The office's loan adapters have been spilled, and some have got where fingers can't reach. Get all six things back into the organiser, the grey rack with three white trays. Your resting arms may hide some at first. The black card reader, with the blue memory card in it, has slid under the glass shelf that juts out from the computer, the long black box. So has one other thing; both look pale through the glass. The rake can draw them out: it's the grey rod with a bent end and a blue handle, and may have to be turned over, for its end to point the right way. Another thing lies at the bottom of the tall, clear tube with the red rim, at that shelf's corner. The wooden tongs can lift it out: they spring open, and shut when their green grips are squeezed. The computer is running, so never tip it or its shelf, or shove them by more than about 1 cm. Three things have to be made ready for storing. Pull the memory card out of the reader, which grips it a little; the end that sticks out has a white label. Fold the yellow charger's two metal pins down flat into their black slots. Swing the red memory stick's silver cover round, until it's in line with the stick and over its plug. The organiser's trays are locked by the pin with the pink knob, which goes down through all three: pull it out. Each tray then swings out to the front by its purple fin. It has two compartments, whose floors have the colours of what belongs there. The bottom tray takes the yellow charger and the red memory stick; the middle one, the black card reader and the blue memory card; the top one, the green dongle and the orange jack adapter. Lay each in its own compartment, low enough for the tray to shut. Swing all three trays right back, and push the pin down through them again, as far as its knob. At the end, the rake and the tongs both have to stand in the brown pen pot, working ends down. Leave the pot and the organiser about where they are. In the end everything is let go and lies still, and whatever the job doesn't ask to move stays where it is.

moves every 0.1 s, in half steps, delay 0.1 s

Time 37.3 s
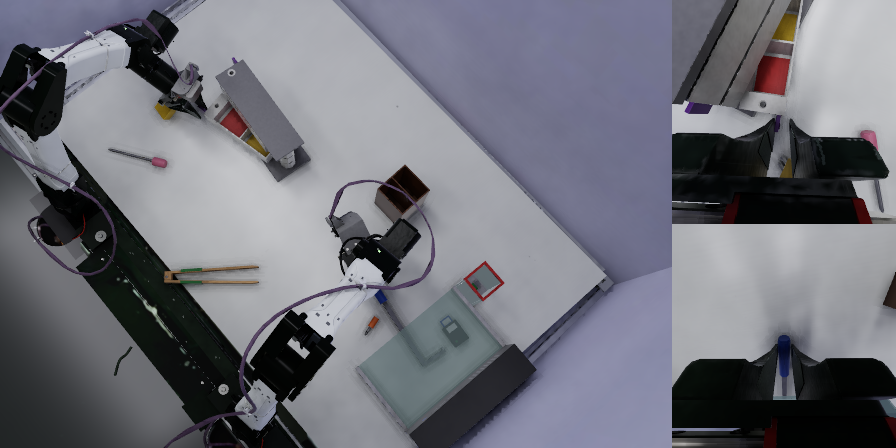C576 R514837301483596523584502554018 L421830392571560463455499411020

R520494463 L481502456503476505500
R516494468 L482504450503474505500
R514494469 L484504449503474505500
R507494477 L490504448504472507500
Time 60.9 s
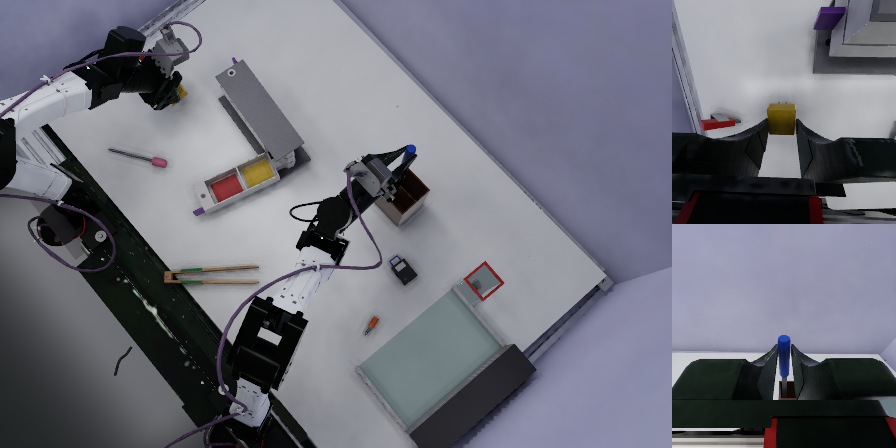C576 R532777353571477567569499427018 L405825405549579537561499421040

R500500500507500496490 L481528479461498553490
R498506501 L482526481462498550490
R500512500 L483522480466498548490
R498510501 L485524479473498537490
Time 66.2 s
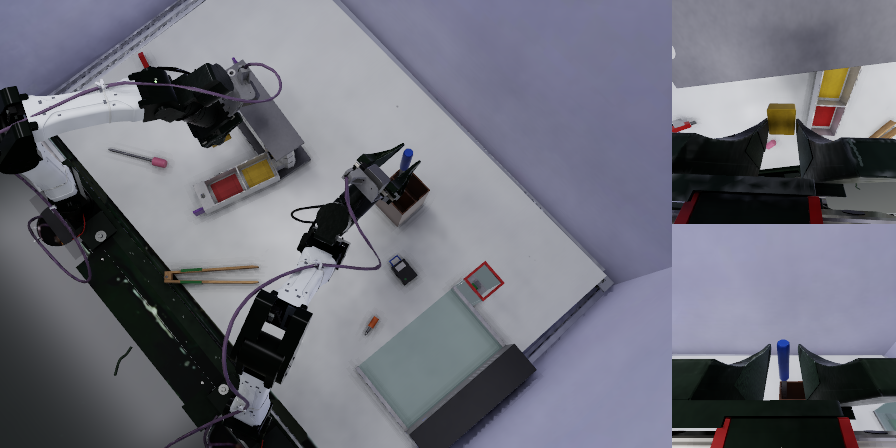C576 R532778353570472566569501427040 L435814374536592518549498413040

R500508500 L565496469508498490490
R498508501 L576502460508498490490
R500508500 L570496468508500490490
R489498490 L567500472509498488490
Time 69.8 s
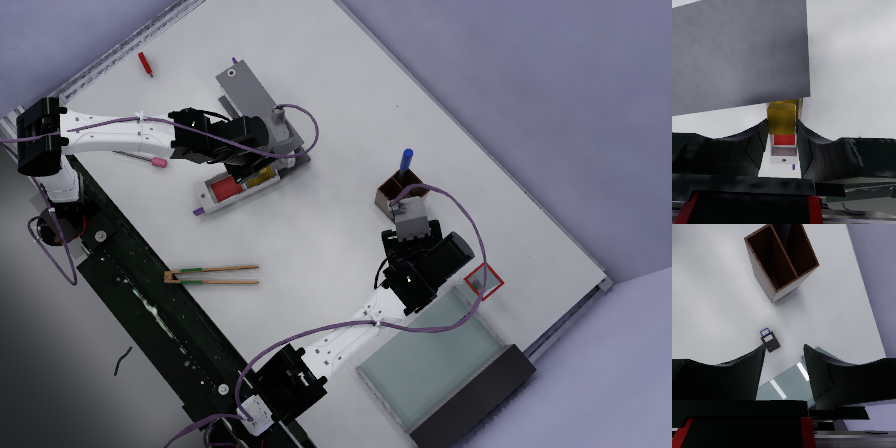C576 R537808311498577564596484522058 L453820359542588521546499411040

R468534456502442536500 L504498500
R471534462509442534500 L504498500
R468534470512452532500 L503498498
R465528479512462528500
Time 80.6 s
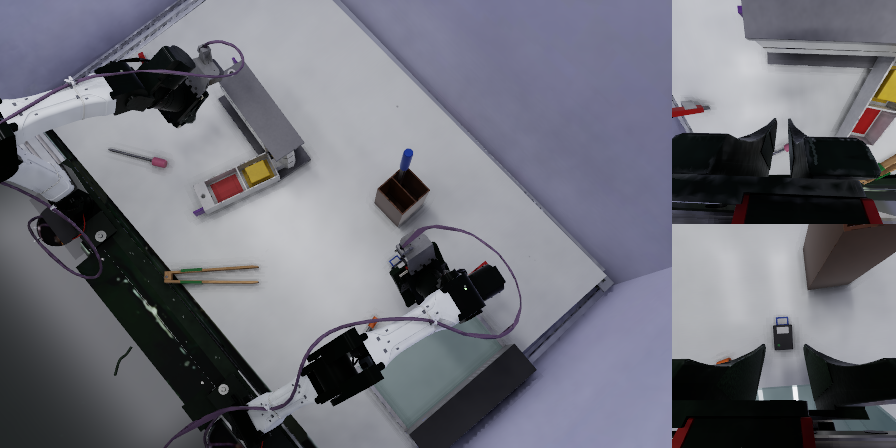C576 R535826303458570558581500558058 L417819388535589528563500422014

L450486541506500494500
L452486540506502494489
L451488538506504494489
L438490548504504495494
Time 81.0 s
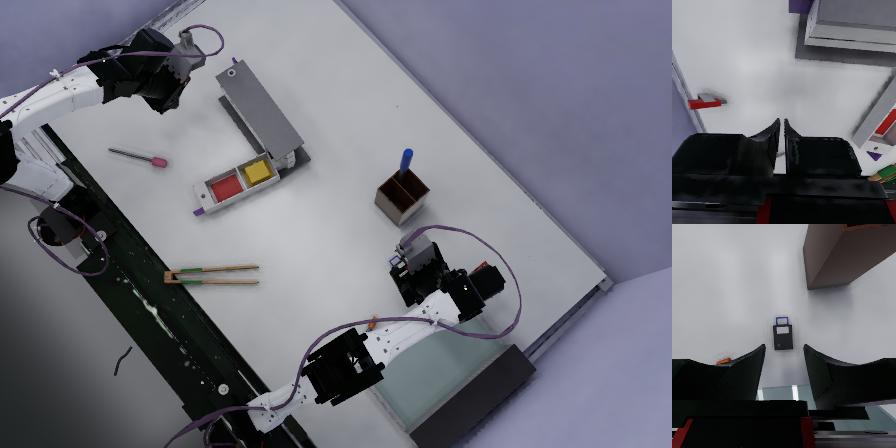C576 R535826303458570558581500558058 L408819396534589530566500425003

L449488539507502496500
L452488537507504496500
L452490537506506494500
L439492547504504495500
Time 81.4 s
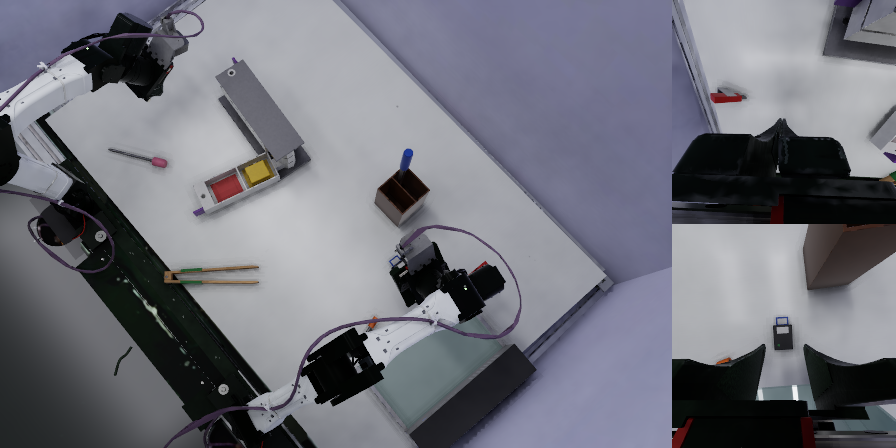C576 R535826303458570558581500558058 L399819403534589532569500427000

L449492539504502495500
L455496538505504497500
L459498540502506496500
L453500546502504496500
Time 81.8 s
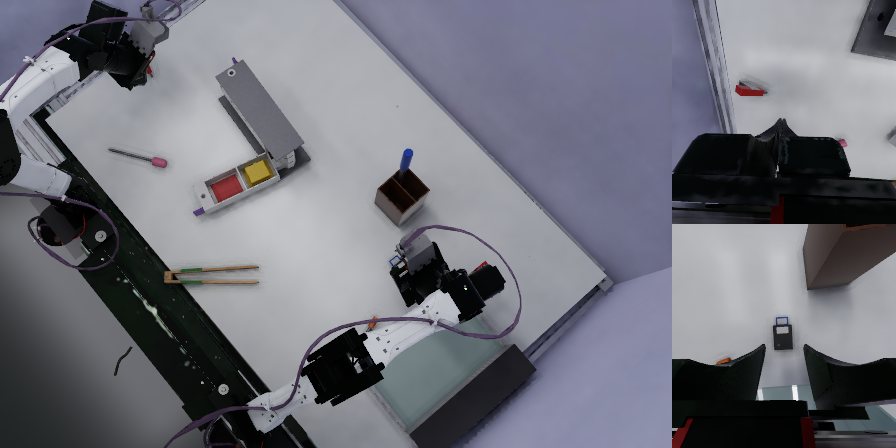C576 R535826303458570558581500558058 L389820409533588534572500430000

L456496547505502497500
L470496541507506496500
L483496538509508495500
L487498538509506495500
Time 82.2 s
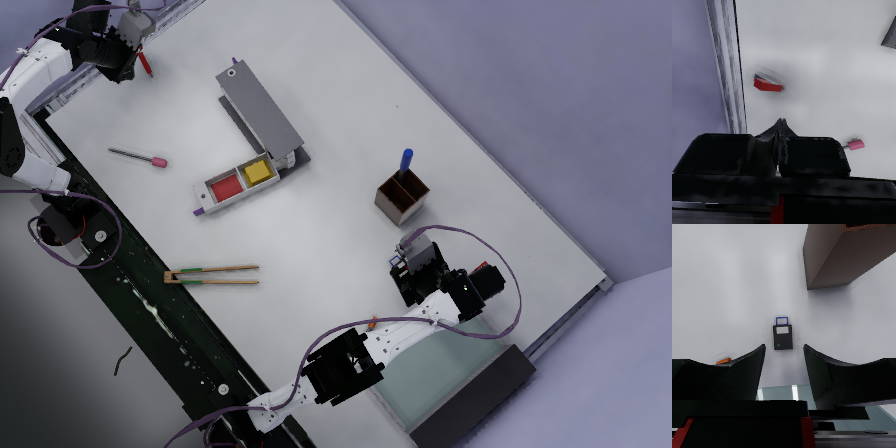C576 R535826303458570558581500558058 L381823414531589532574499432000

L489498537510504494500
L492494535510506494500
L495492531510506494500
L495496526509506495500
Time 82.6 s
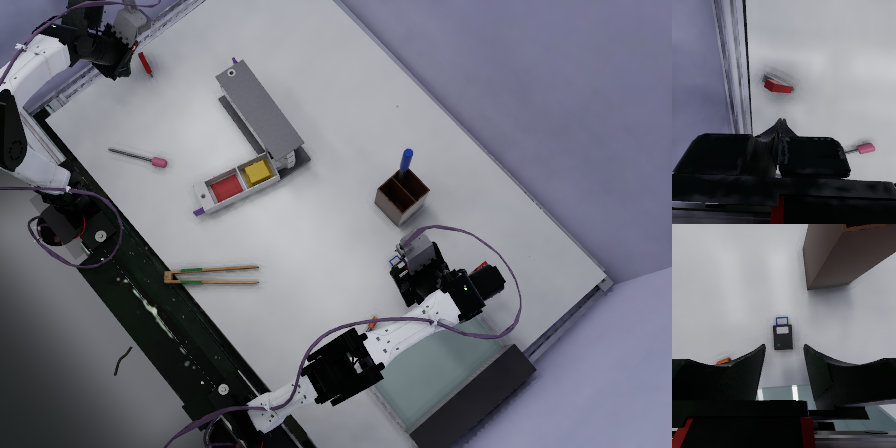C576 R535826303458570558581500558058 L378825417531589533574499433000

L495496526509504495500
L495496526509504495500
L497494523507504496500
L501494518506506494500
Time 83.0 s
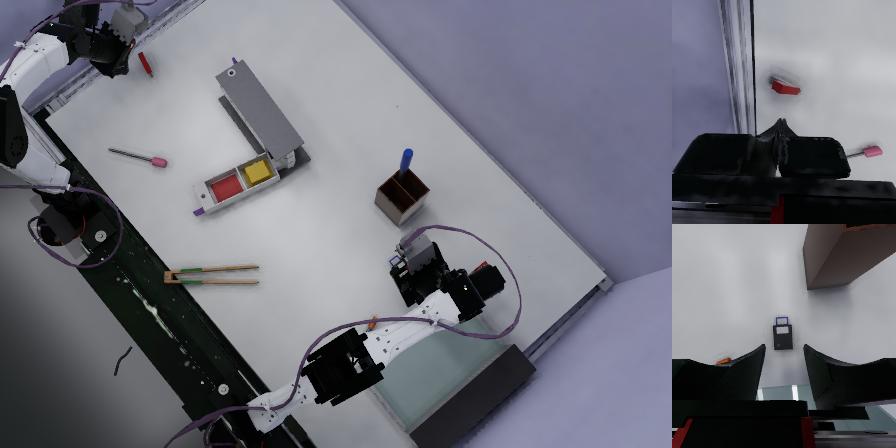C576 R535826303458570558581500558058 L376826419531589534574500433000

L504490514506506494500
L504488514506506494500
L504486514507504496500
L505488513507504496500
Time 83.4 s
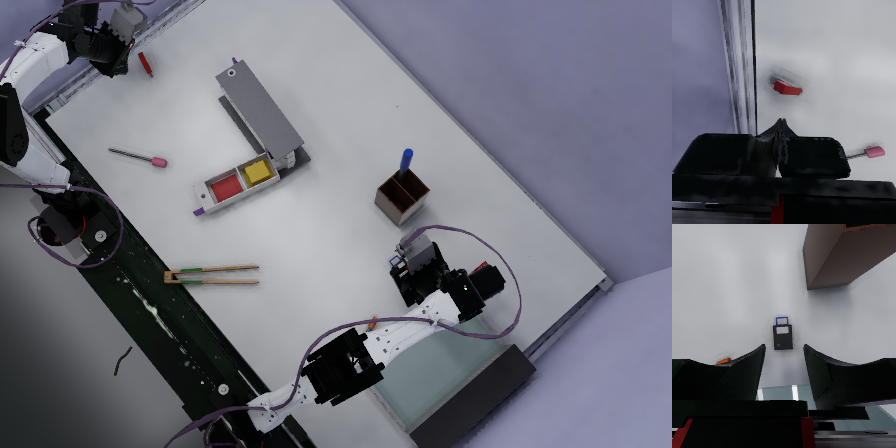C576 R535826303458570558581500558058 L376826419532589534574499433000

L505488513507504496500
L505488513507504496500
L505488513507504496500
L504488511507504496500
L504488511505504497500
L503490510505504497500
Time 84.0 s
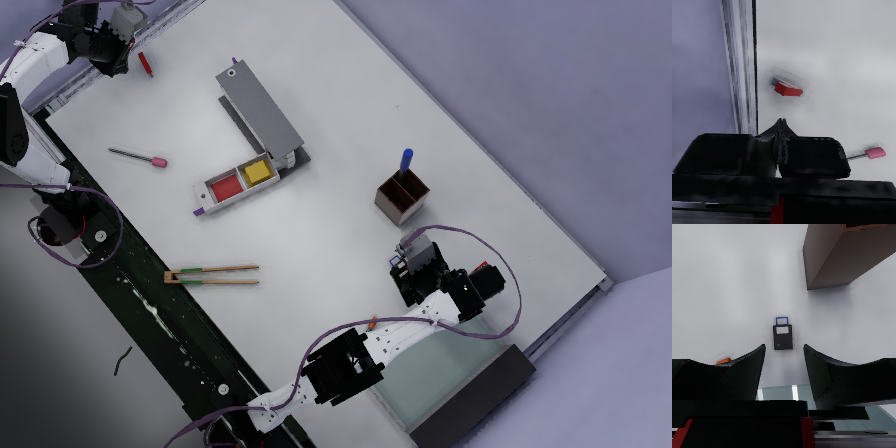C576 R535826303458570558581500558058 L376826419532588534574500433000

L503488510505504497500
L503488510504504495500
L503488510504504495500
L503490510505504497500
L503490510505504497500
L503490510
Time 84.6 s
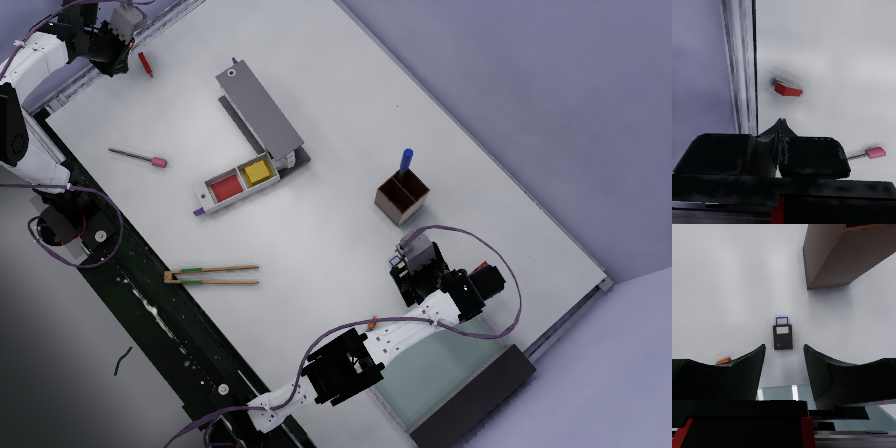C576 R535826303458570558581500558058 L376826419532588534574499432000

L503490510
L503490510
L502490508
L502490508
L502490508
L501490506
L501490506
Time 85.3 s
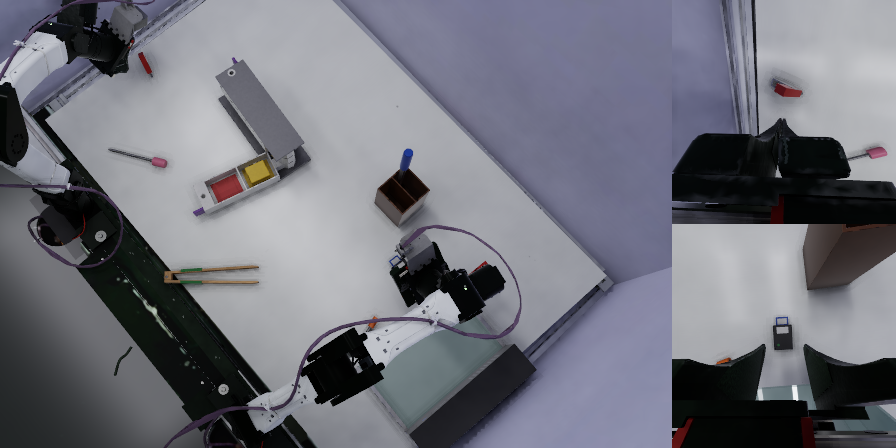C576 R535826303458570558581500558058 L376826420533588535573499431000

L501492506
L513498514
L526506520
L536514525
L538516526
L532508523
L524498521504494500500
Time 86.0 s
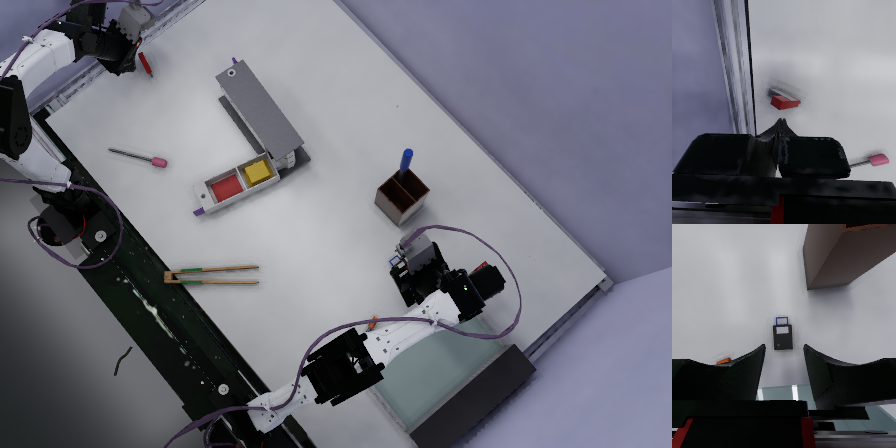C576 R535826303458570558581500558058 L381830422535588533571498430000

L518492522504494500500
L519492521503494501500
L519494521503494501500
L514496515501494502500
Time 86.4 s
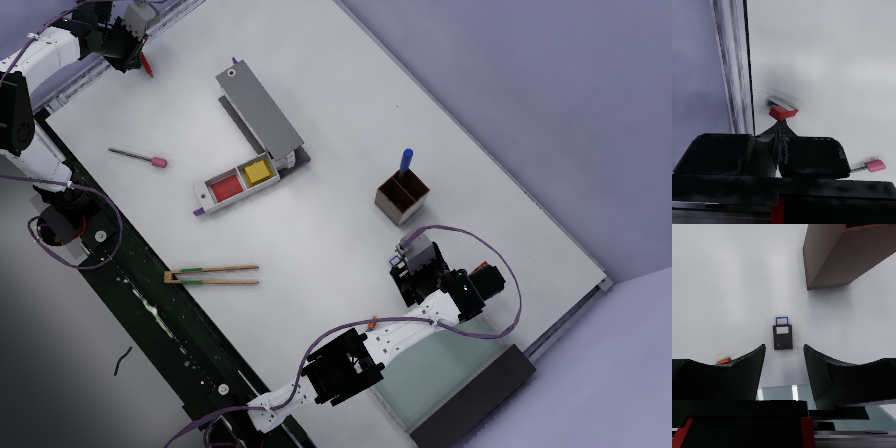C576 R535826303458570558581500558058 L383829424536587534571498430000

L513496514502494503500
L513496514502494503500
L512496512502496503500
L508496509
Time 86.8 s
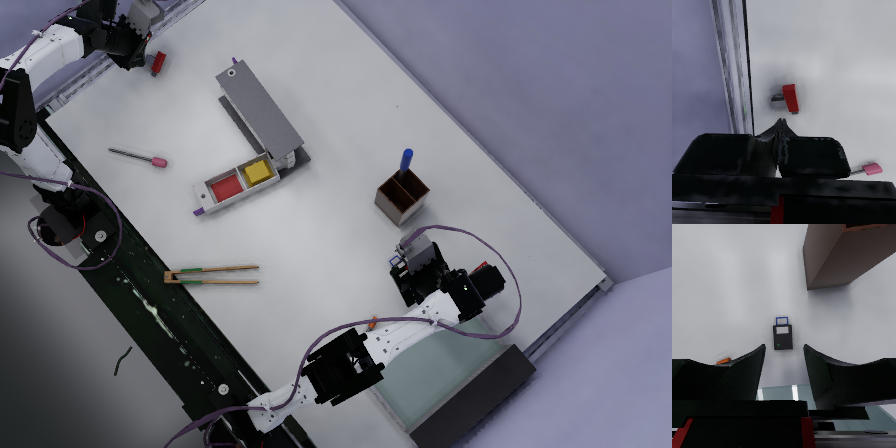C576 R535826303458570558581500558058 L385829425536587534572498430000

L502496508502494503500
L501494506495502512520
L501494506489510520520
L499494503482518529538
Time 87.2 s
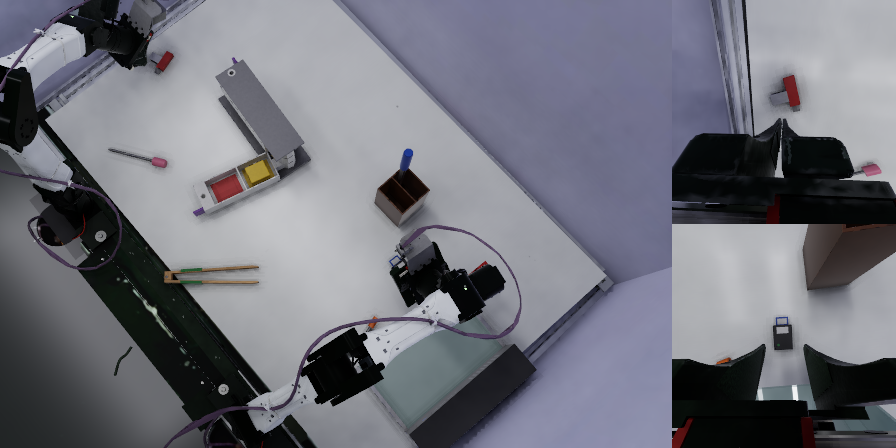C576 R535826303458570558581500558058 L386829427535587534571499430010

L494500490476522535522
L486506476471526538535
L482506469468526540521
L479506468468528540535
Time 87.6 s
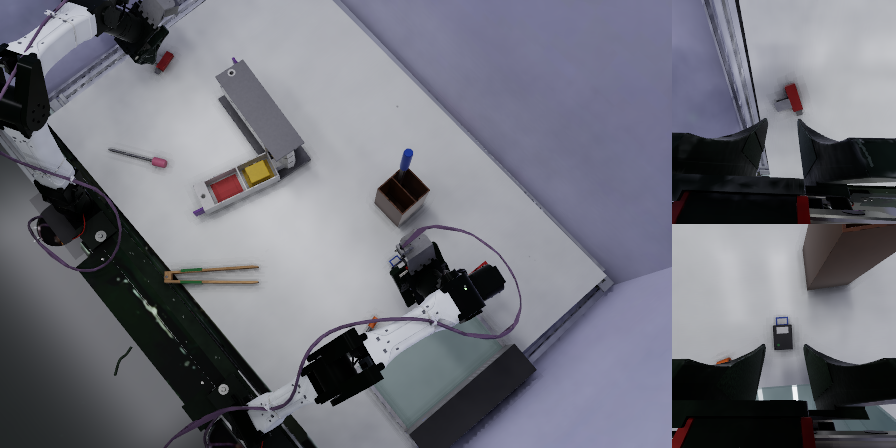C576 R535825303458570558581500558058 L388827430528593524564501423052

L478502467469528542521
L478502467475520533515
L480502465482514525500
L479500468487508517500
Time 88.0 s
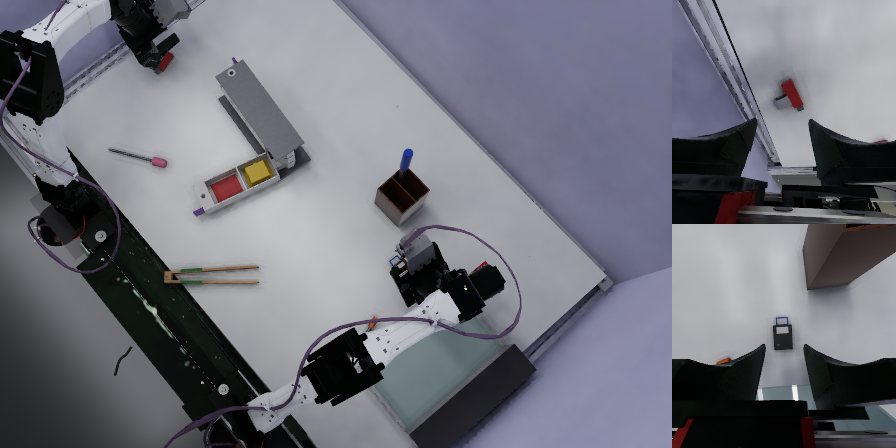C576 R535825303458570558581500558058 L387828429518598512555500416079

L483498475490504515500
L487498482493502511500
L489498485494502510500
L490498487496502509500
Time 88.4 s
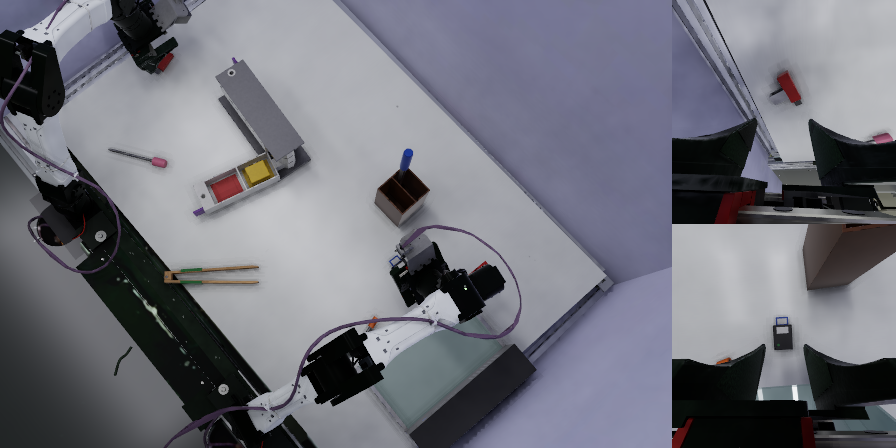C576 R535825303458570558581500558058 L386828428515598509553499415079

L490498487496502509500
L490498487496502509500
L490498487496502509500
L490498487496502509500
L493498488495502507500
L497498490497502506500
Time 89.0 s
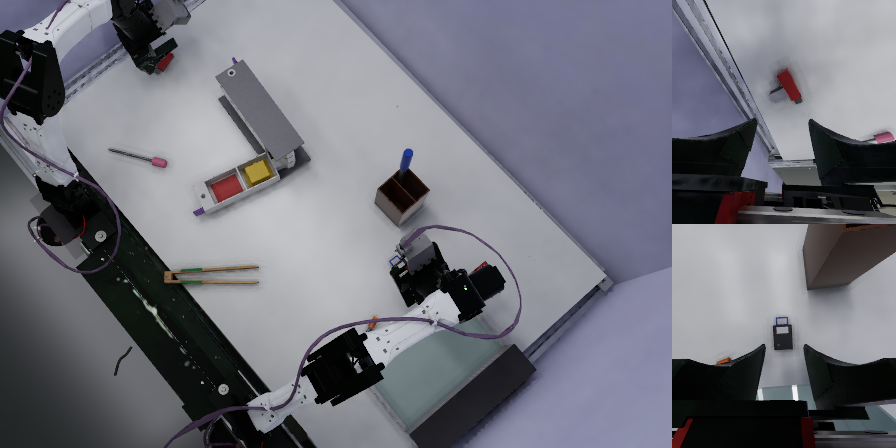C576 R535825303458570558581500558058 L385828427513599508553500415079

L499498494
hold
hold
hold
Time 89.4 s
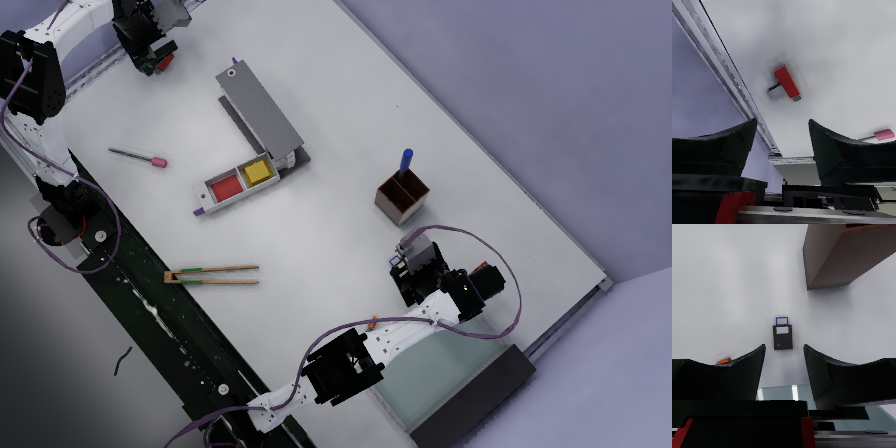C576 R535825303458570558581500558058 L385828426511599507552500415079

hold
L509500504500512500500
L516500507500520500500
L521500508500526500500
L516502504497520499500
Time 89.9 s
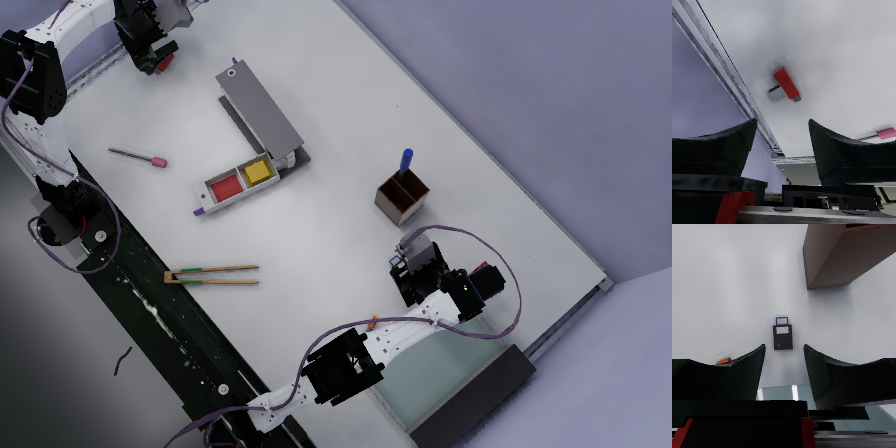C576 R535825303458570558581500558058 L386827427511599507548501412079

L514504501497520499500
L513504502497520499500
L517504502497524499500
L521502504496526498500
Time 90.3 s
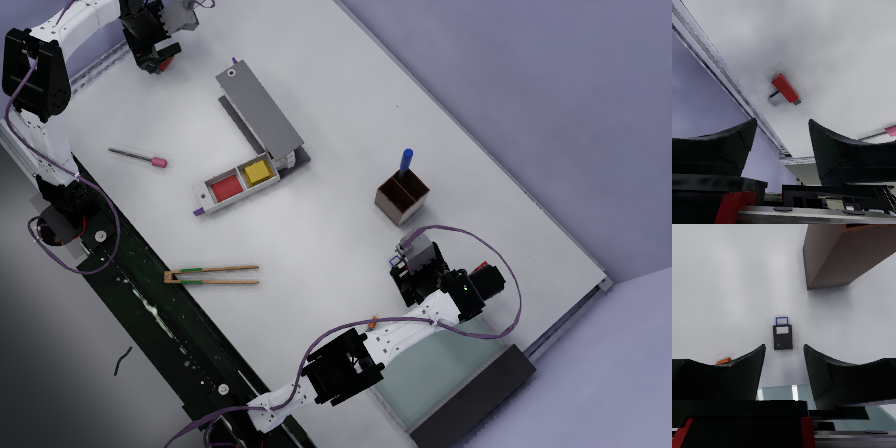C576 R535825303458570558581500558058 L388827428511599506539501408079

L516502500496520498500
L510504497498512497500
L506504494498506497500
L506504494
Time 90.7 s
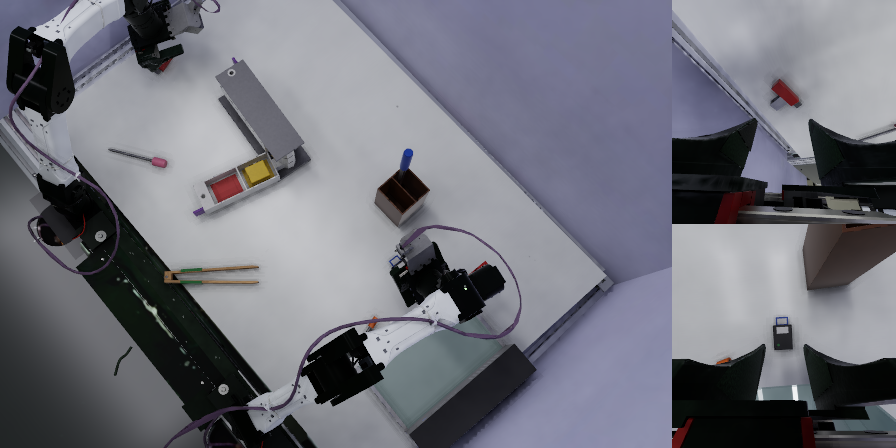C576 R535825303458570558581500558058 L390827429511599505531502405079

L505504493
L505504493
L505504493
L505504493
L505504493
L505504493
L505504493
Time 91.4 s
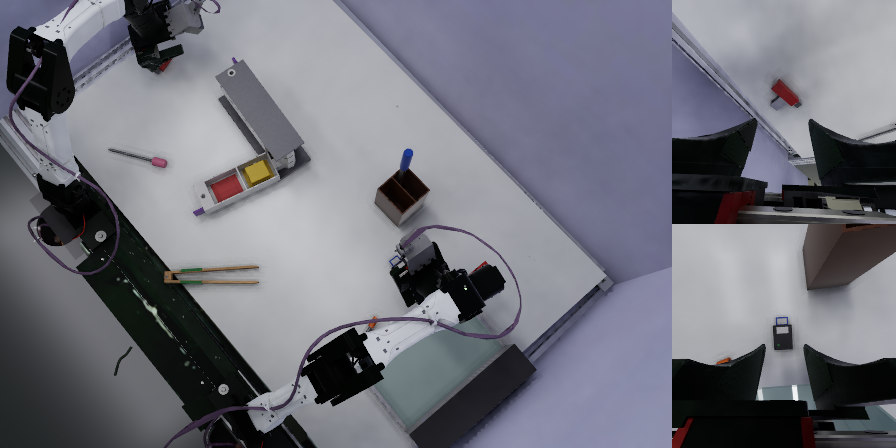C576 R535825303458570558581500558058 L390827429511599505530501405079

L503504494
L502502496
hold
hold
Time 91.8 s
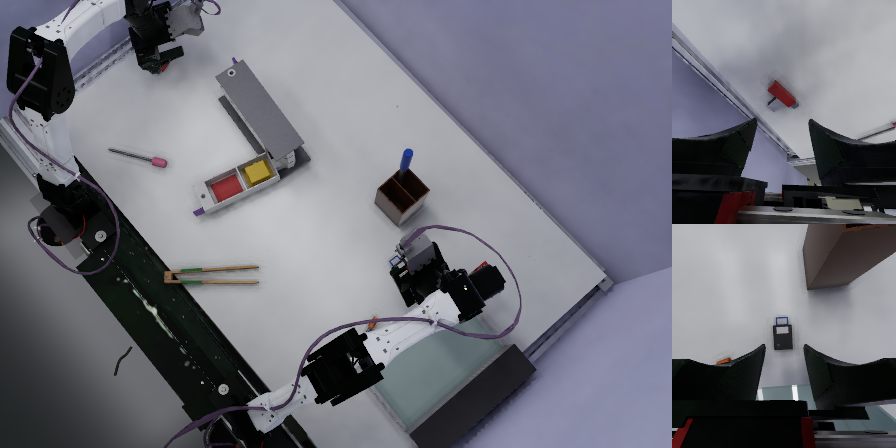C576 R535825303458570558581500558058 L390828428512599503530500405079

hold
L501512502
L501524502
L501526502
L502526503
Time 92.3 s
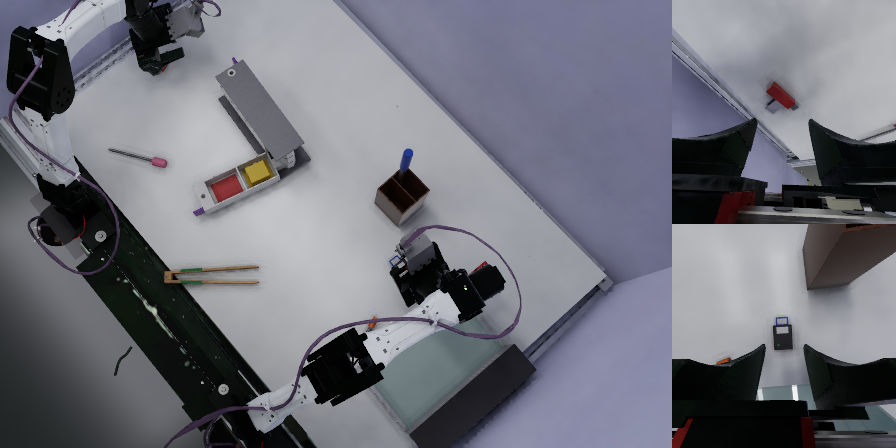C576 R535825303458570558581500558058 L390829427512599503530499405079

L504524507502498499500
L504526507
L503528505
L502528503
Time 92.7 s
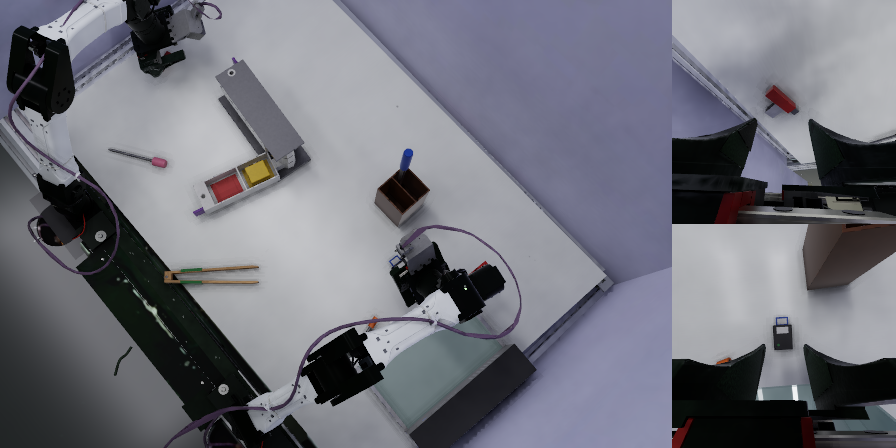C576 R535825303458570558581500558058 L391831428513599504530500405079

L501530502
L501530502
L501524502
L500520500
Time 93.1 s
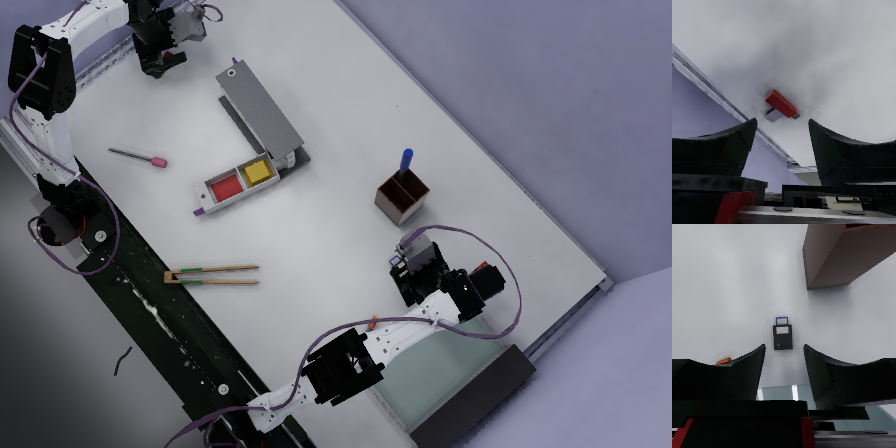C576 R535825303458570558581500558058 L391834428513599505530501405079

L500516500
L500514500
L500512500
L500512500
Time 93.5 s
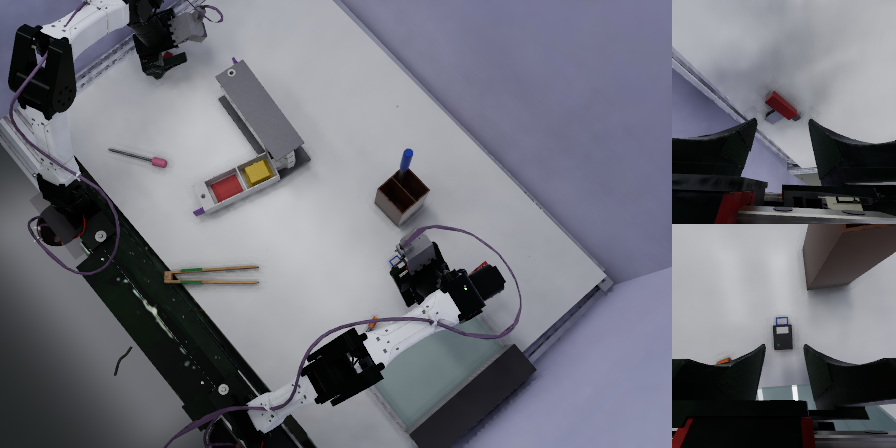C576 R535825303458570558581500558058 L391835428513599505530501405079

L500512500
L500512500
L500512500
L500512500
L500512500
L500512500
L500506500
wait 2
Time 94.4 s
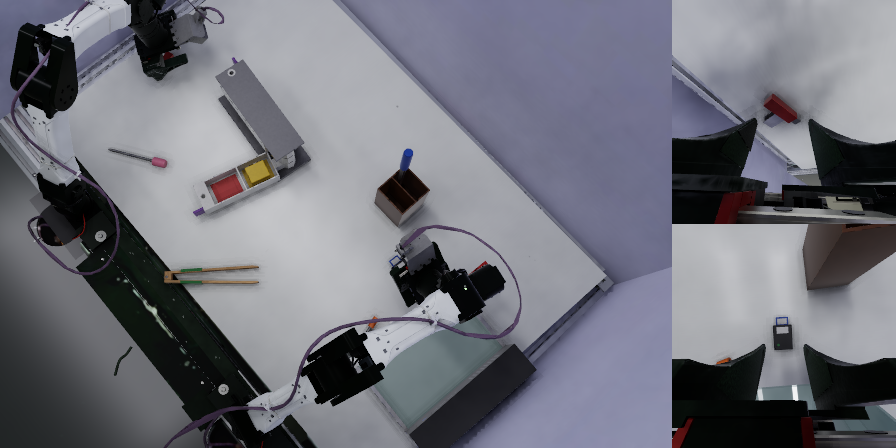C576 R535825303458570558581500558058 L391836428512599504530500405079

hold
L500500500500498500485
L500500500500498500485
L500500500500498500488
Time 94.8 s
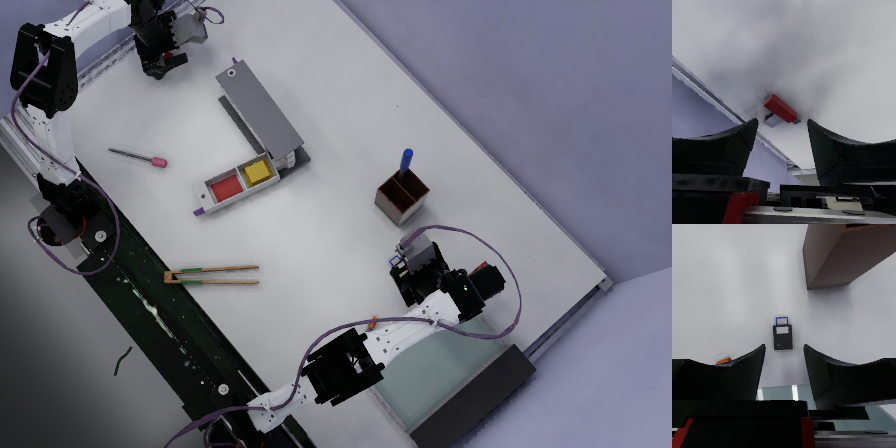C576 R535825303458570558581500558058 L391836428512599504530500405071

hold
hold
hold
L500500500500498500492
L500500500500500500492
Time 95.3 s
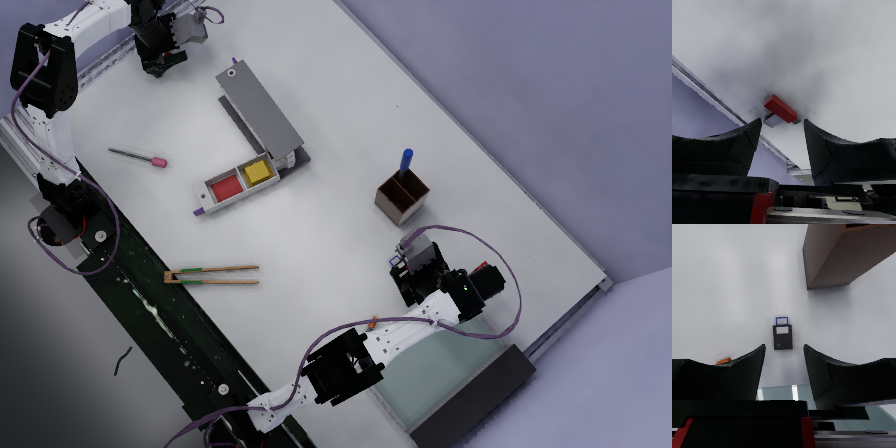C576 R535825303458570558581500558058 L391836428512599504530500405064

L500500500500500500494
hold
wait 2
L500500500500500500492
L500500500500500500492
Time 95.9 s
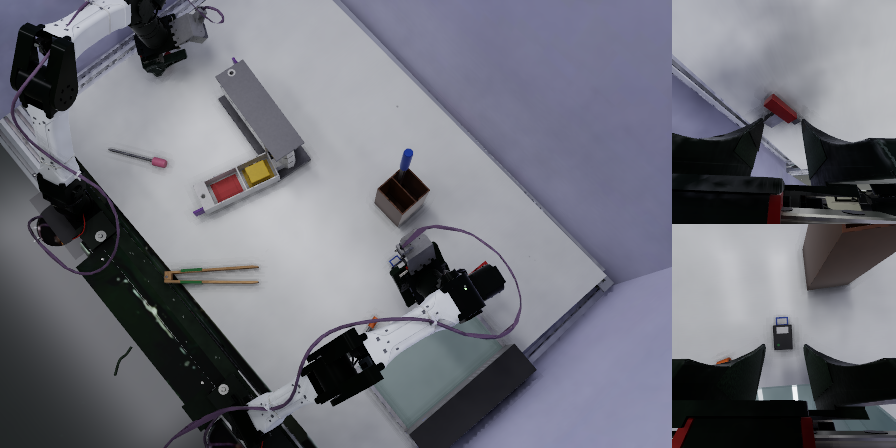C576 R535825303458570558581500558058 L391836428512599504531500405057

L500500500500500500493
hold
hold
hold
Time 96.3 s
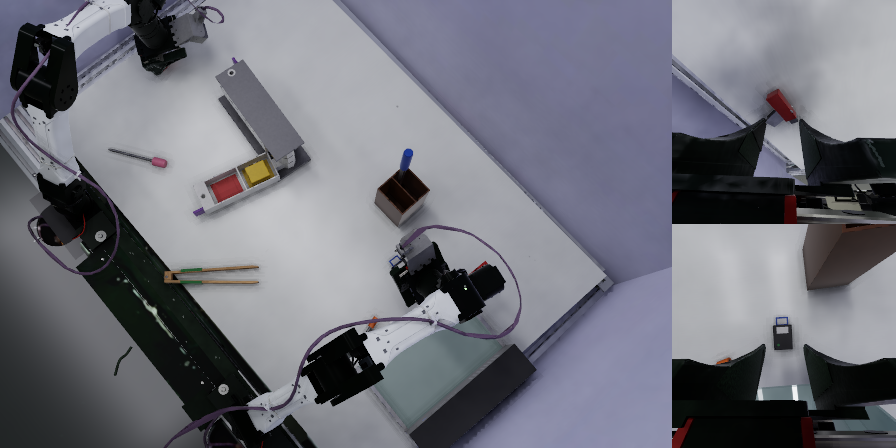C576 R535825303458570558581500558058 L391836428512599504531500405051

L500500500500500500491
L500500500500500500491
L500500500500500500493
hold
hold
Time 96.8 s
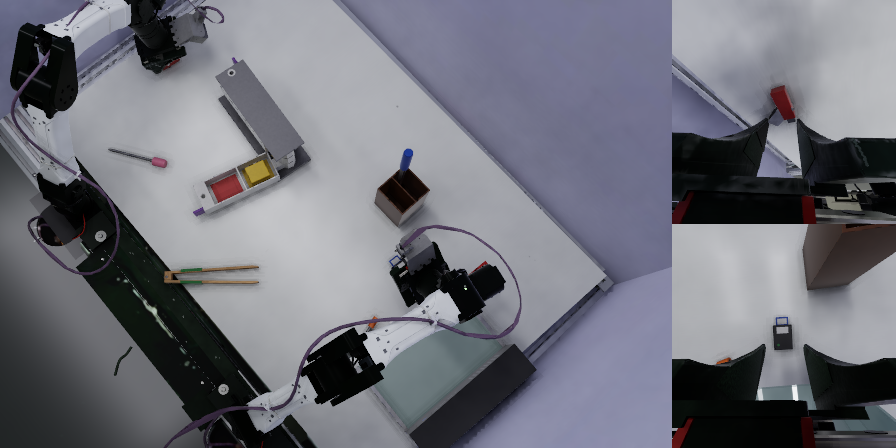C576 R535825303458570558581500558058 L391836428512599504531500405043

hold
L500500500500500500492
L500500500500500500492
L500500500500500500494
hold
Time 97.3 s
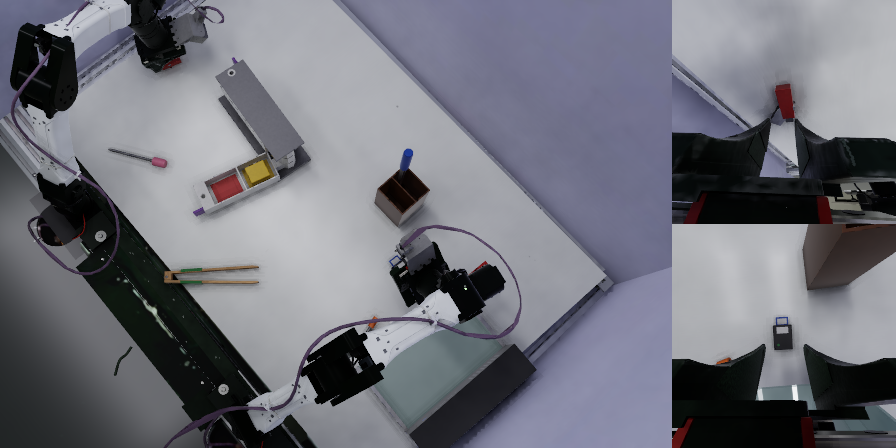C576 R535825303458570558581500558058 L391836428512599504531500405036

hold
hold
L500500500500500500491
L500500500500500500491
L500500500500500500493
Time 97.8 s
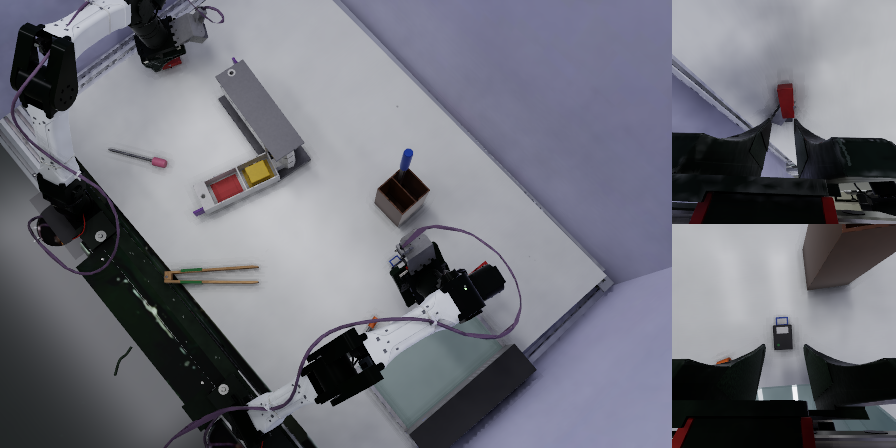C576 R535825303458570558581500558058 L391836428512599504531500405031

hold
hold
hold
L500500500500500500492
L500500500500500500492
